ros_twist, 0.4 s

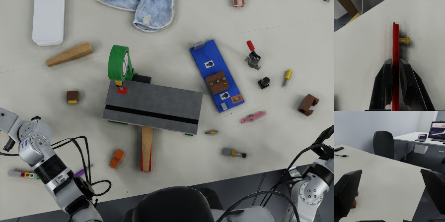R 128 -445 132, 58 -82 1, -82 -58 0, 82. L 348 377 12, 31 62 -72, 81 -57 -14, 8. Camera 81 8 926, 25 -5 -97, -21 -98 0

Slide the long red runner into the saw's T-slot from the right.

right_twist: {linear: {x: 0.053, y: 0.146, z: 0.049}, angular: {x: -0.78, y: -0.16, z: 0.88}}
right_gripper: {position: 0.082}
left_twist: {linear: {x: -0.005, y: -0.028, z: 0.058}, angular: {x: 0.01, y: -0.11, z: -0.13}}
left_gripper: {position: 0.000}
